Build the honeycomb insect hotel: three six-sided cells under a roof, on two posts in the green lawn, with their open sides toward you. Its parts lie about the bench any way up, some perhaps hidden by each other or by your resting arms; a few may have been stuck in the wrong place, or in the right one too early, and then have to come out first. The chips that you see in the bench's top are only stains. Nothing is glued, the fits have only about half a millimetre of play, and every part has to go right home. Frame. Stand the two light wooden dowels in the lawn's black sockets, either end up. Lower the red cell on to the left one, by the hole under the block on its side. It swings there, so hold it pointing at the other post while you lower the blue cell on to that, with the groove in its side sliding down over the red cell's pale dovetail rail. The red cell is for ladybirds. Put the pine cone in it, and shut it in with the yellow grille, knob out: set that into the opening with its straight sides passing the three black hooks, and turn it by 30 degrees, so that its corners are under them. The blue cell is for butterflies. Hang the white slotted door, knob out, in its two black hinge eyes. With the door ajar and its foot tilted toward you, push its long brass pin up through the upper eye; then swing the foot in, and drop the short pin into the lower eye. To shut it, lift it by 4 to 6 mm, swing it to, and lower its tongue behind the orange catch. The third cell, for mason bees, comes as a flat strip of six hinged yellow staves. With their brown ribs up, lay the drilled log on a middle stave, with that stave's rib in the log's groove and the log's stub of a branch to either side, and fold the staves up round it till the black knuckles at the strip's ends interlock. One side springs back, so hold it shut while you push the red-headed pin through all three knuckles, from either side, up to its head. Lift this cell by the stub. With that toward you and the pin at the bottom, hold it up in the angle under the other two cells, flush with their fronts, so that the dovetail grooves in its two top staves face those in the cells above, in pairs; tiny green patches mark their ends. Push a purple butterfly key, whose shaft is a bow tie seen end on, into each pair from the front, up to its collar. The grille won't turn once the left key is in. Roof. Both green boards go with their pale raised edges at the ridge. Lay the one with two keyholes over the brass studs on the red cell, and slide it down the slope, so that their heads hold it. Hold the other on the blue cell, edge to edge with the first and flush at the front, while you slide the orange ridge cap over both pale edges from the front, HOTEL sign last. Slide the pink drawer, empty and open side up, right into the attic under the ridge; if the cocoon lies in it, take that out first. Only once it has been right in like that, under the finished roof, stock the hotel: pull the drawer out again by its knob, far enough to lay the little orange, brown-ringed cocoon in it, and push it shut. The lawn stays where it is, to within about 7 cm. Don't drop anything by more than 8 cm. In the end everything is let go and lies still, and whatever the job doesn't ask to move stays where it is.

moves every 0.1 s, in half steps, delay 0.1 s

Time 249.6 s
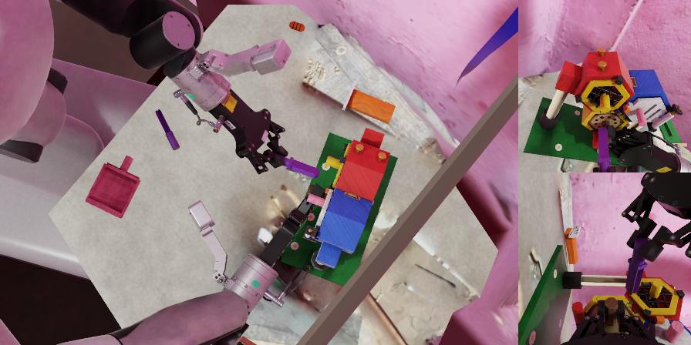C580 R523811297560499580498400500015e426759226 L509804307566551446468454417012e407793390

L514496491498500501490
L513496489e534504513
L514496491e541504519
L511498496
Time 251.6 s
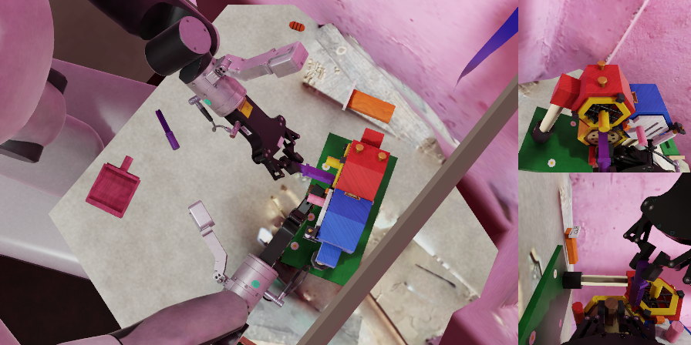C580 R523811297560499580498400500015e426759226 L515802304567549444469450419012e418794393

L509498495
L509500497
L509498497e522500507
L509498497e524498508
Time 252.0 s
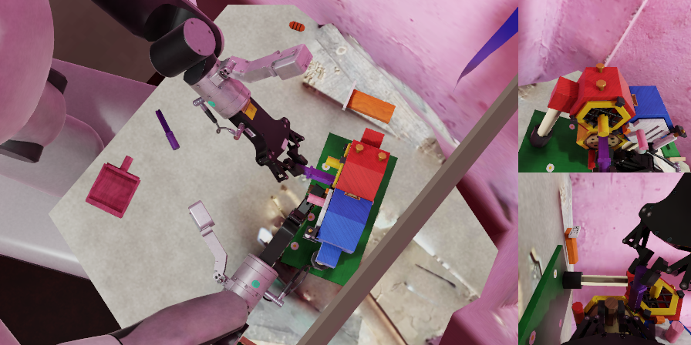C580 R523811297560499580498400500015e426759226 L516802303567549444469450419012e420794393

L511500496
L513500495
L513498495
L513498495
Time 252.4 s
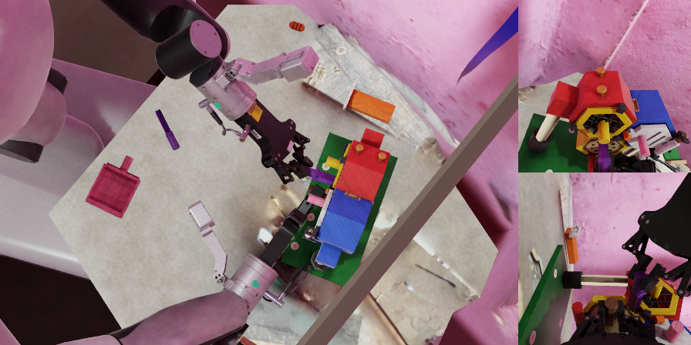C580 R523811297560499580498400500015e426759226 L518802302567549444468450419012e423794394

L511498496
L511498496e520498503
L513498495e523498505
L511500496
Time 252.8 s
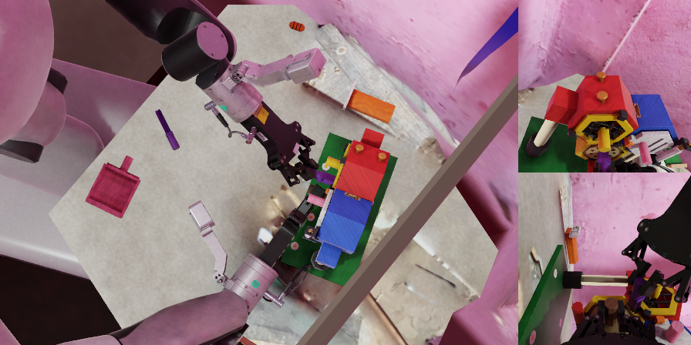C580 R523811297560499580498400500015e426759226 L521802301567549444469450420012e426794394

L511500496
L513498495
L509498497
L509498497
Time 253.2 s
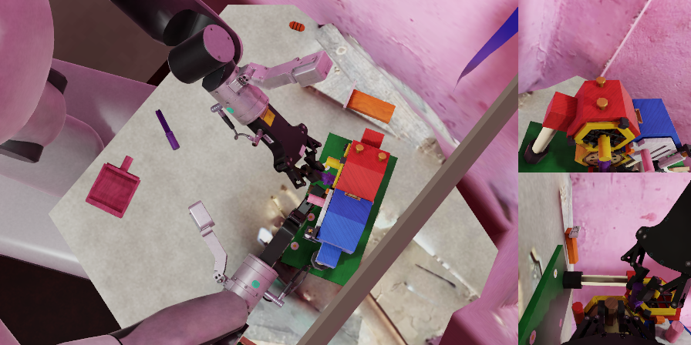C580 R523811297560499580498400500015e426759226 L523802301567549444468450419012e428793393

L513498493
L511498494e520498501
L511498496e520496503
L513500495
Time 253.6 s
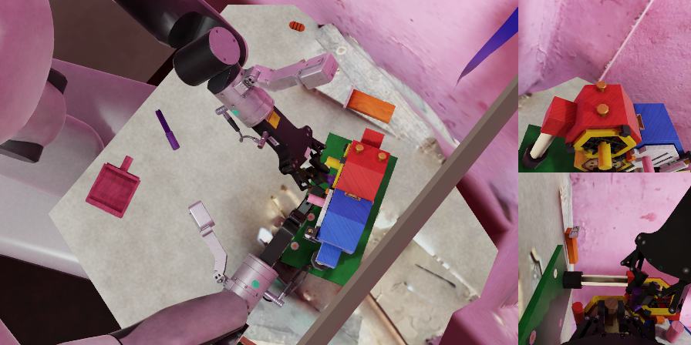C580 R523811297560499580498400500015e426759226 L525802300567549444469450419012e431793393

L511500496
L504498499
L500500500
hold
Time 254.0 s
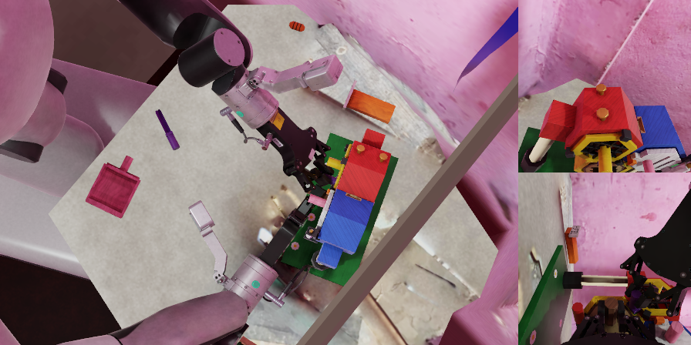C580 R524811297560499580498400500015e426759226 L526802299567549444468450419012e432793393

hold
hold
L500500500500500500514
L500500500500500500508
L500500500500500500505
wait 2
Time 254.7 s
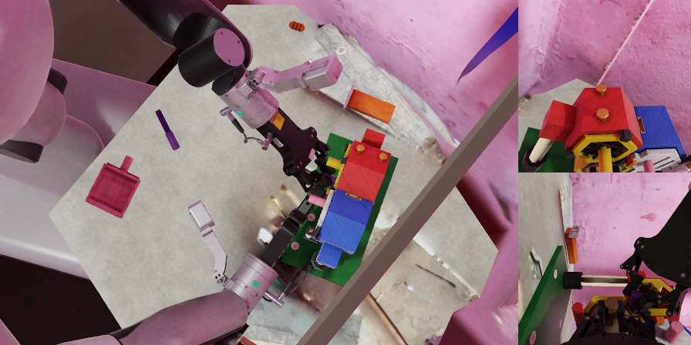C580 R523811297560499580498400500015e426759226 L526802299567549444468450419020e432793393

hold
L498500501
L497498503
R500500500499500498516 L490492508
R500500500499500498516 L484488514
R491502486498500501513 L481488519
R483506476 L481488519
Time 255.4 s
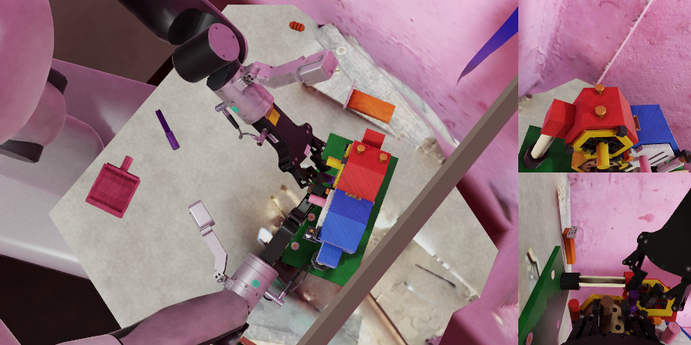C580 R523810297560498580497400500028e426759225 L524800301567548443468450420020e431793394

R481506471 L483490517
R488506483 L489494510
R489508487 L496500506
R487508488 L499500503
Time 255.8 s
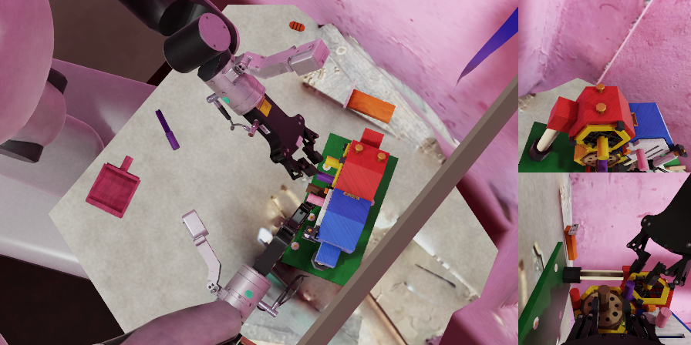C580 R521809293560499580497400500029e424758223 L521798303567549443468450420020e428793396

R488508483
R488508485
R487508488
R487508488
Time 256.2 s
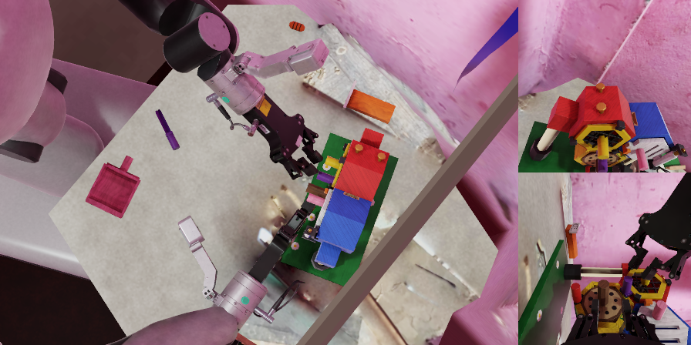C580 R519809291560499580497400500029e423757222 L521798303567549443468450419020e428793396

R490508489
R492510494
R493508498
R496508499
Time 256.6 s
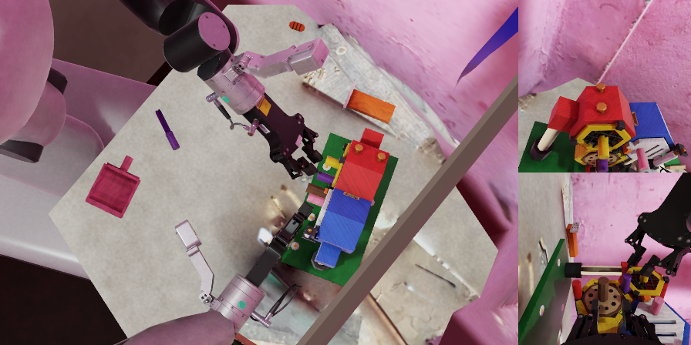C580 R518809289560499580497400500029e422757221 L521798304567549444468450419020e428793396

R495510498
R495510498
R495510498
R497508497
R499504498
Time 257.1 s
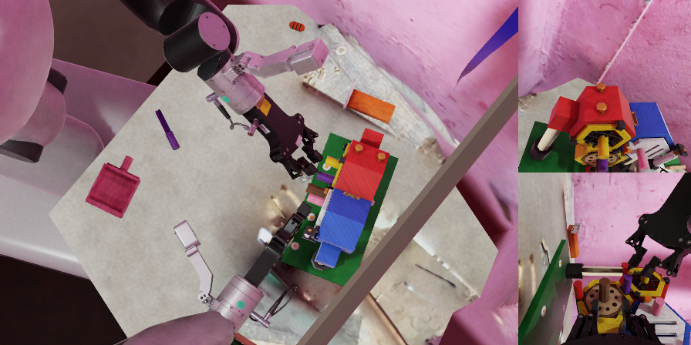C580 R518810289560499580498400501029e422757221 L521798304567549444468450419020e428793396

hold
hold
R478508510497496516500 L481514517502504495500
R459514521494492530500 L461528535503508490500
R472500512496494518500 L469530526503506497500
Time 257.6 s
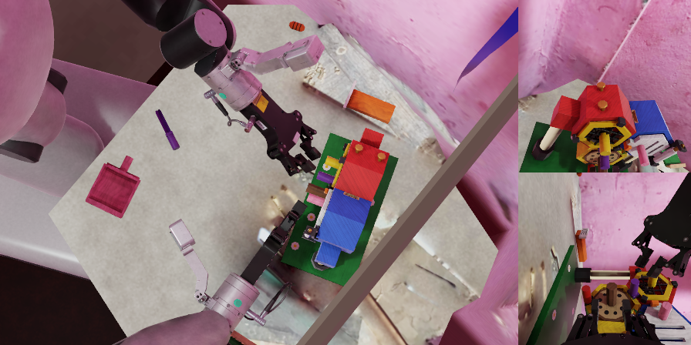C580 R515813291558506581506400503029e420756219 L519799306567547442465451420020e427792400

R473498514496494518500 L486530509507510489495
R459508523494490530500 L495528498509516478495
R452504526492488532500 L496546499514520474493
R454502525492490532500 L500544494513522472500
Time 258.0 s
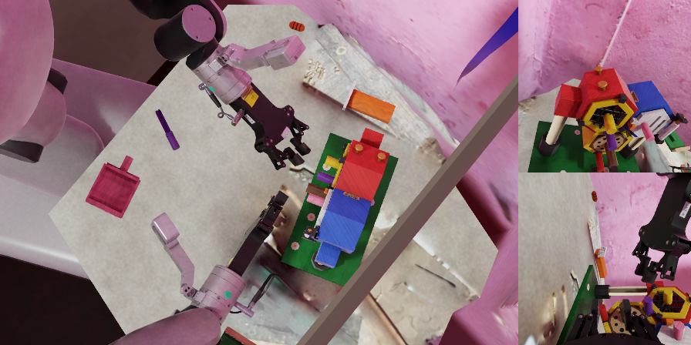C580 R506815295550521584526404508029e417751215 L516805308567541439453460421015e426789410

R452502526492490532500 L504542492513524472495
R451502528492490532500 L506540492513524472500
R452502528494490532500 L506540494513522472500
R452502528494488532500e501490497 L506540492513522472500
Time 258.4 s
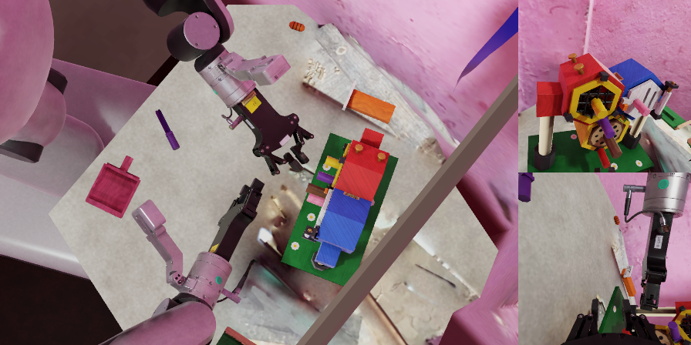C580 R496817300537537585549414516029e416746213 L517812306564533431433479428009e431786417

R452504528493488534500e504492501 L507538491511520473500
R453502529493490534500 L511536490510520475500
R451504530492488532500 L519526487508514482492
R451504530492488532500 L529516487506510487492
